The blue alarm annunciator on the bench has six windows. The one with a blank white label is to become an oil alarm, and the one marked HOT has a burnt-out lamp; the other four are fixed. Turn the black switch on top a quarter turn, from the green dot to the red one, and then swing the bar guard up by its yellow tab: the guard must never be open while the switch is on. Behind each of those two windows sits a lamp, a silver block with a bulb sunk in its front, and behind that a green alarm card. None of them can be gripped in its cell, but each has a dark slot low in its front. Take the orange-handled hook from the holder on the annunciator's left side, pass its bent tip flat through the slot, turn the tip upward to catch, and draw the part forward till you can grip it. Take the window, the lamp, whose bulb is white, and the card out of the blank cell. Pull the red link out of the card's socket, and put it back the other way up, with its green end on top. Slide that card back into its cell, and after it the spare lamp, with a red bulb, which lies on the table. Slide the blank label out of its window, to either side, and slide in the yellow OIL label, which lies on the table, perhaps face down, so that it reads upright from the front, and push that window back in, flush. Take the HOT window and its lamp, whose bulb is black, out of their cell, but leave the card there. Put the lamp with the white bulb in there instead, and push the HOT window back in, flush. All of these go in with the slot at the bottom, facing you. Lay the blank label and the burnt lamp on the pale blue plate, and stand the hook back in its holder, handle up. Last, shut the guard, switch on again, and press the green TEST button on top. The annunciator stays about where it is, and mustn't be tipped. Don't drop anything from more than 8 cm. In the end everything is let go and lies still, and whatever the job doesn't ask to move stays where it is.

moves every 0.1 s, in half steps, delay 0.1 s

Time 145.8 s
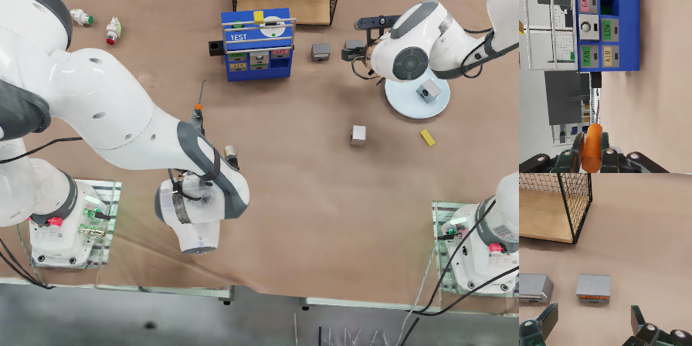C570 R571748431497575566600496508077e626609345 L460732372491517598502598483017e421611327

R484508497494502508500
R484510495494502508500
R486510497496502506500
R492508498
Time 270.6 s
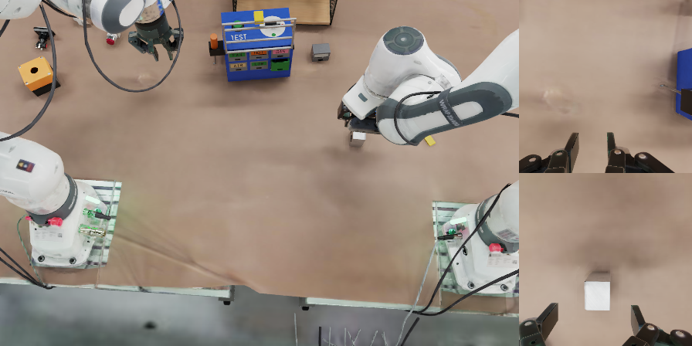C570 R565747371500600500401499511077e626599313 L436734414500600500599500510029e386599331

hold
hold
hold
hold
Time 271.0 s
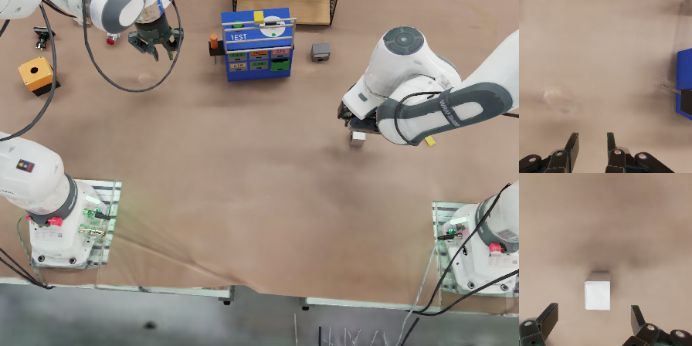C570 R565747371499600500401499512077e626599313 L436734414500600500599500510029e386599331

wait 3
R500504496502500494486
R500504496503500490486
R498508492513500481487
R495510490523500475500
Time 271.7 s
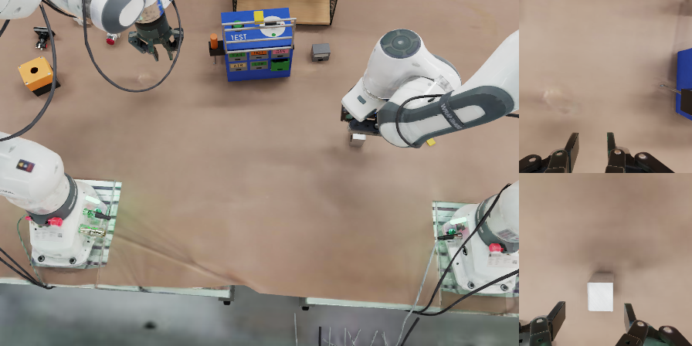C570 R567747370503600502401503512064e626599313 L436734414500600500599500510029e386599331

R489514489536500472500
R485518487545500473500
R481524485551498487500
R477528483554496497500
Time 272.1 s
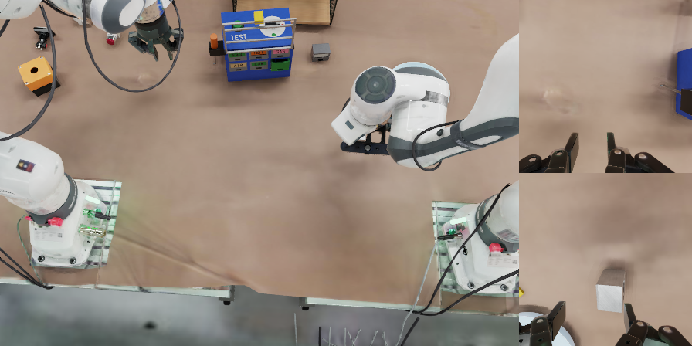C570 R568748369519595525402515514064e624599312 L436734414500600500599500510029e386599331

R477534483549492509500
R483538481545488517500
R489546487531488518500
R494550492521490517500
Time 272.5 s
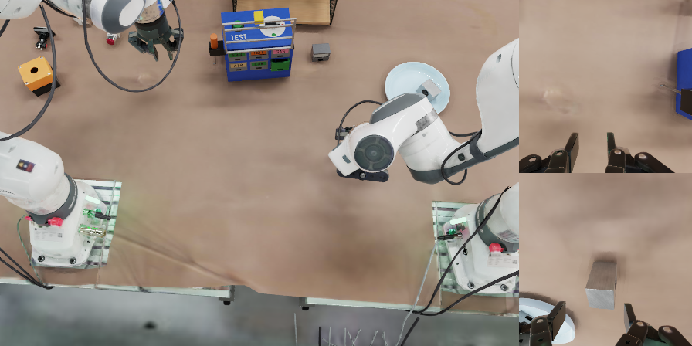C570 R566750369513583554401507513064e621600315 L436734414500600500599500510029e386599331

R494552500509494512500
R492554504500498506500
R494550504494500502500
R490546505492500500500
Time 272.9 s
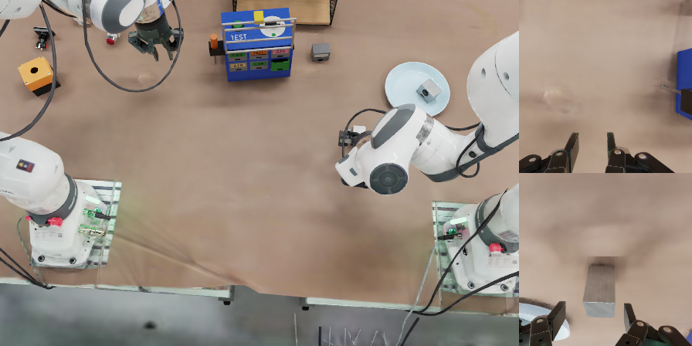C570 R567755370506578563401499510064e618601320 L436734414500600500599500510029e386599331

R486538503490500501500
R486532499492500500500
R488526495492500500500
R490524495492500500500
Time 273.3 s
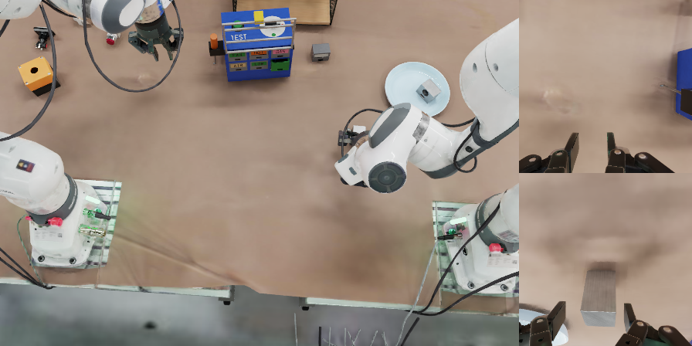C570 R567757371506578562401499510064e617603325 L436734414500600500599500510029e386599331

R490522493492500500500
R490520495492500500500
R490520495492500500500
R494516496494500498500
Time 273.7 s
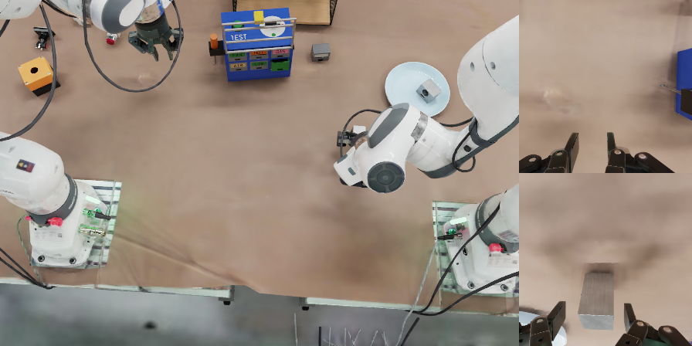C570 R566758371506579562401499510064e616603326 L436734414500600500599500510029e386599331

R496512496
R498506498
hold
R502494502
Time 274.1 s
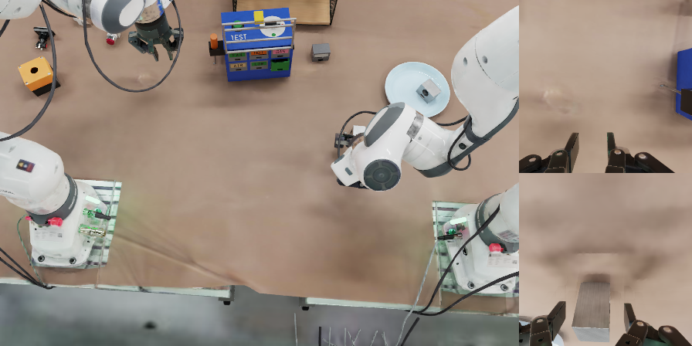C570 R565761370506580559401500511064e615605329 L436734414500600500599500510029e386599331

R502492502
R502492502
R502492502
R502492502
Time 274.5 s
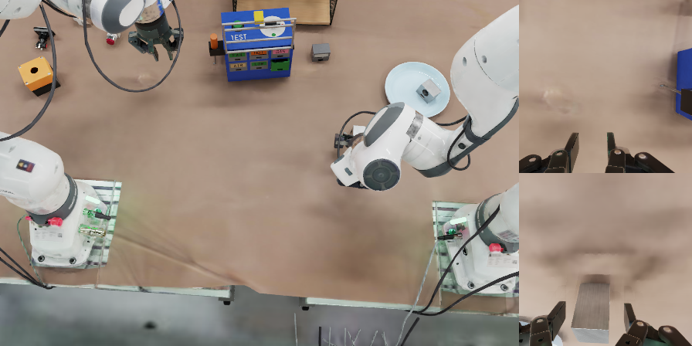C570 R565761370506580559401500510064e615605330 L436734414500600500599500510029e386599331

R502492502
R502492502
R502492502
R502492502
R502494502
R502494500
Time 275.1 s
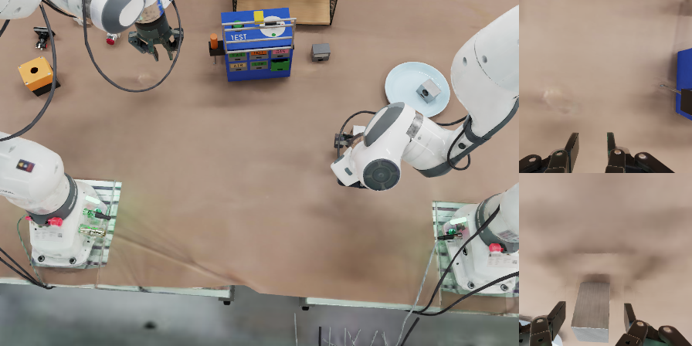C570 R565761370506580559400500510064e615605329 L436734414500600500599500510029e386599331

R504496500
R504498498
R506500496
R506500496
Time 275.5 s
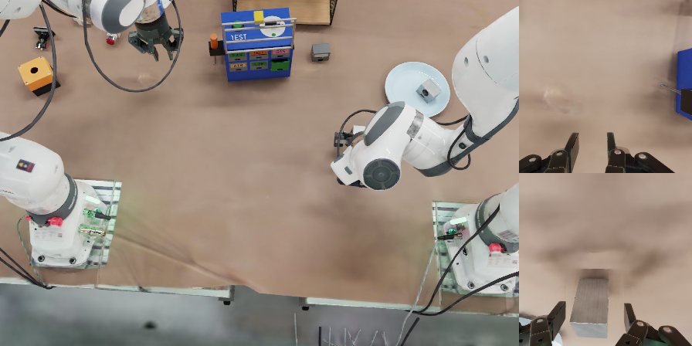C570 R565760371506580560400500510064e615605329 L436734414500600500599500510029e386599331

R506502496
R506500496
R504500496
hold
hold
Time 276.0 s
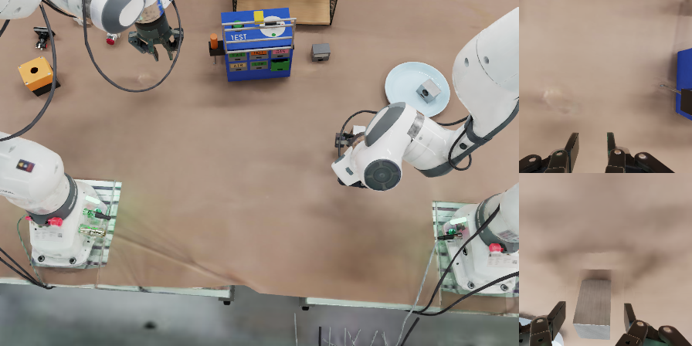C570 R566760371506580560400500510064e615604329 L436734414500600500599500510029e386599331

hold
hold
hold
hold
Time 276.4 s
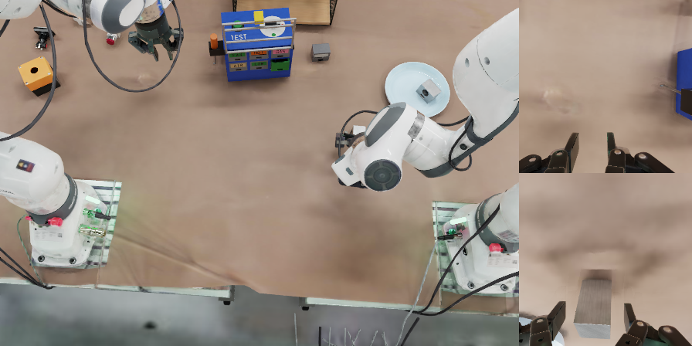C570 R566760371506580560400500510064e615604328 L436734414500600500599500510029e386599331

R500500500500500502460
R500500500500500502460
R498500500500500502460
R498500500500500502460
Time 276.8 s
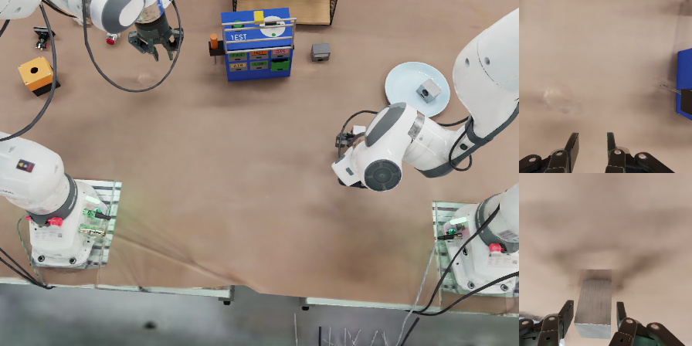C570 R566760370506580560401500510041e616604328 L436734414500600500599500510029e386599331

R498500500500500502465
R498500500500500502465
R498500500500500502465
hold
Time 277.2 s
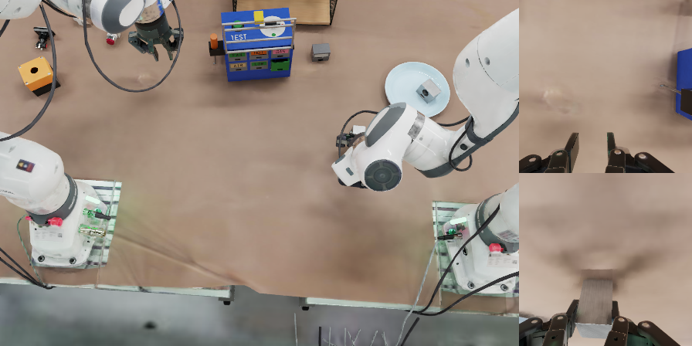C570 R566760370506580560401500510035e616604328 L436734414500600500599500510029e386599331

hold
hold
hold
hold
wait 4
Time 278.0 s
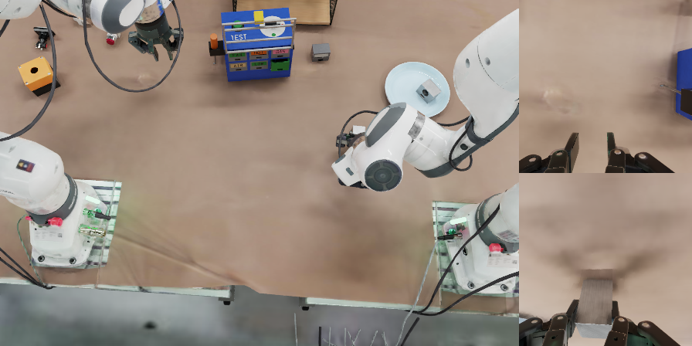C570 R566760370506580560401500510035e616604328 L436734414500600500599500510029e386599331

hold
R500494500
R500488500
R496472502496508504490
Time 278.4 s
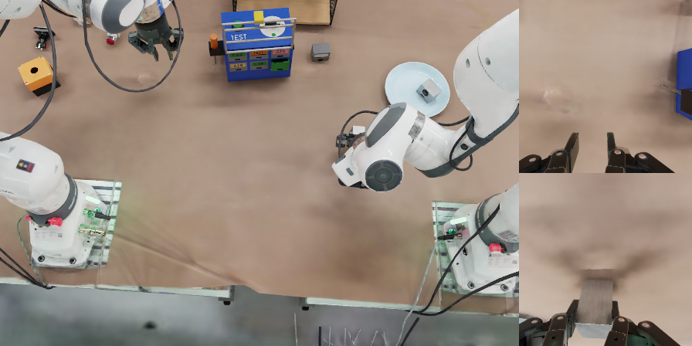C570 R565760370505580560400499510035e616604328 L436734414500600500599500510029e386599331

R494458504496518506490
R488452507491542517490
R480450509487558523490
R467458512486574531490
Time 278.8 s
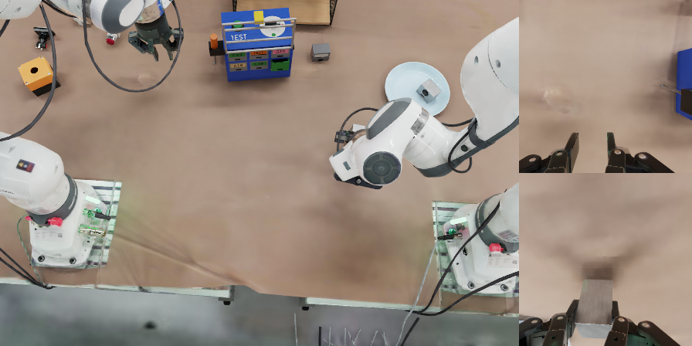C570 R564756369507582556403493523035e618602324 L436734414500600500599500510029e386599331

R457468515484586537490
R449480515484596541490
R447490513484600541490
R445498511486604539490
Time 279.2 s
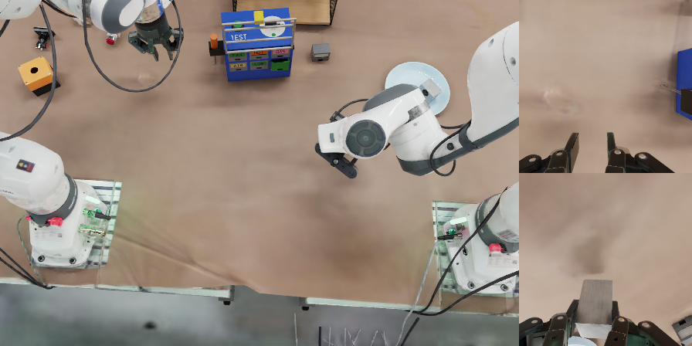C570 R559750371512588547424478561035e620601319 L436734414500600500599500510029e386599331

R444504507486606537490
R442514503488608535490
R444520501488608531490
R446526501490610527490
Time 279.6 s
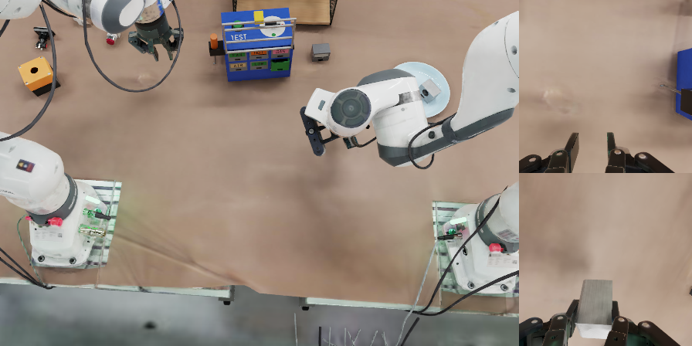C570 R552747373513591538472466590035e619601321 L436734414500600500599500510029e386599331

R446528501491610525490
R444530501495610522490
R444530499499610518490
R444530497503610516490
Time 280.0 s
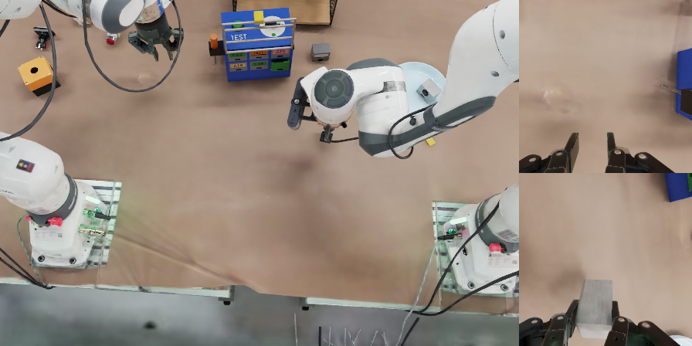C570 R545746375515593533529464589035e617603327 L436734414500600500599500510029e386599331

R444532497505610514490
R444532497511610511490
R446534499514610507490
R448536499520610505490
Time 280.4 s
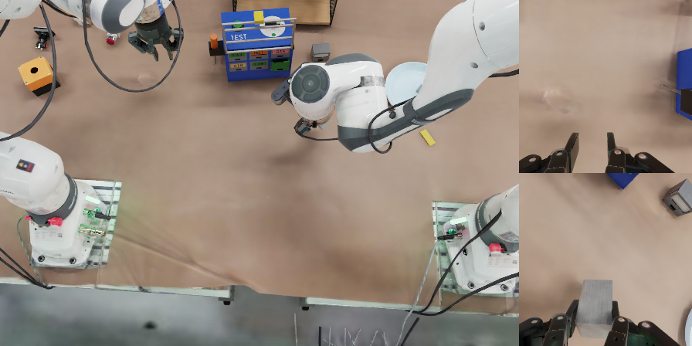C570 R537746376520593532575465556035e612607331 L436734414500600500599500510029e386599331

R448538499524608503490
R450542501528606498490
R452544505534604496490
R454546507540600494490
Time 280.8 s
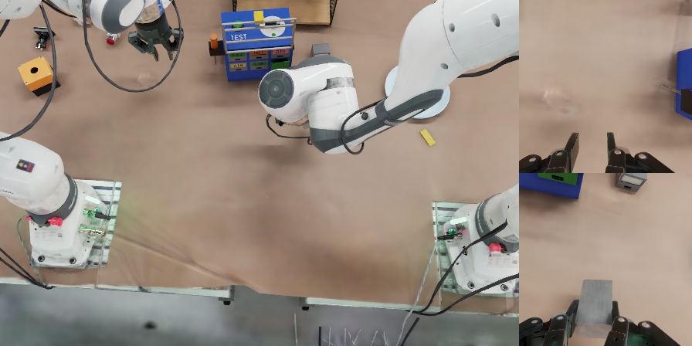C570 R530746376531589533594467502035e603612334 L436734414500600500599500510029e386599331

R456550507543598489490
R458552508549594487490
R459554510555592483490
R457562511559588481490e353658493
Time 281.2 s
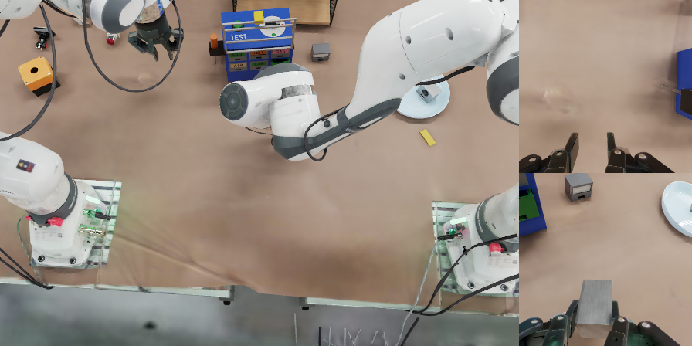C570 R523746377546581536583476449035e590621335 L436734414500600500599500510029e386599331

R453568511561584478490
R452576507551570479490
R456582501539560480490
R470578496521542483490
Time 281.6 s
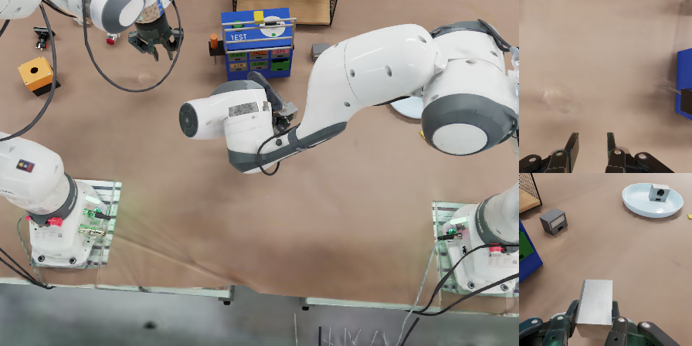C570 R515749380562567540556498417035e574638332 L436734414500600500599500510029e386599331

R486572495507530484490
R504558492499520486490
R517546489493516486490e473572492
R525538485491512486490
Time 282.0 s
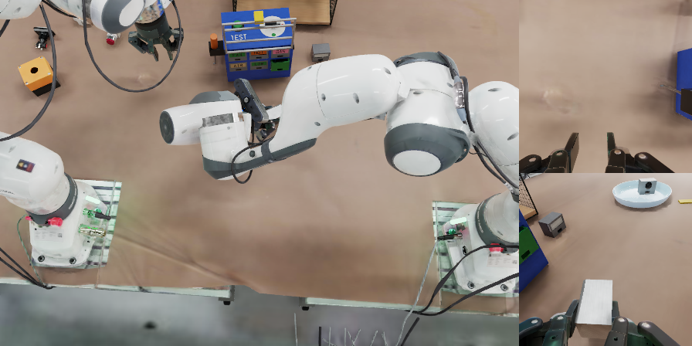C570 R509754382567563539547506412035e566653330 L436734414500600500599500510029e386599331

R529534482491510484490
R529536478491508484490
R529540478489506485490
R527538484491504484490
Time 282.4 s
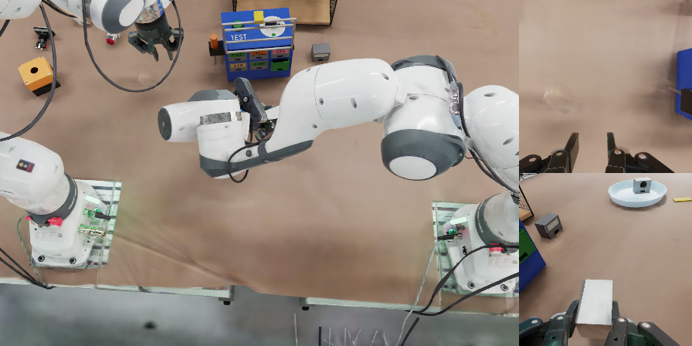C570 R509754381569563537543506410035e565654329 L436734414500600500599500510029e386599331

R520534493493502488490
R512524497496502492490
R504512500
hold
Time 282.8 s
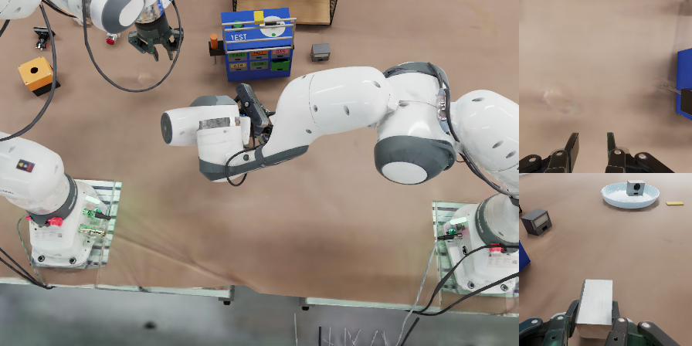C570 R512759380573560534542500409035e563659329 L436734414500600500599500510029e386599331

R498494500
R500492498
R502494498
R504496498
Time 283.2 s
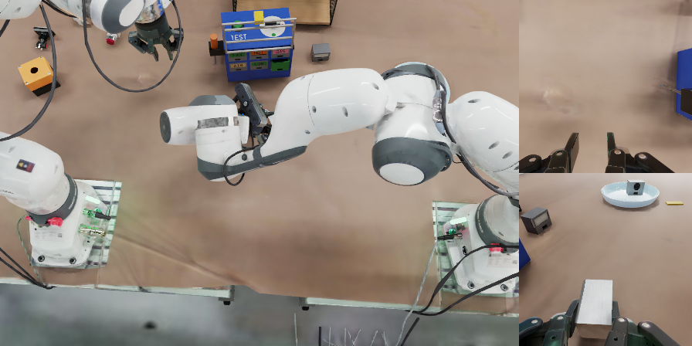C570 R512759380573560533542500409035e563660329 L436734414500600500599500510029e386599331

R504496498
R504496500
R504496500
R504500500
R504504500502498500490
R504512500504496500490
R504522502506496500490
R504526502506496500490
R502528506506496500490
R498526508506496502490e493510484
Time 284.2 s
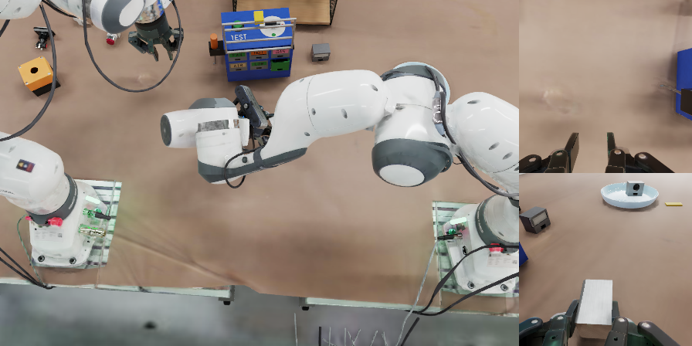C570 R512759379573559534543499410035e563660329 L436734414500600500599500510029e386599331

R497524510506498502490e493508484
R494522508504498504490
R494520504
R492520504500496504540
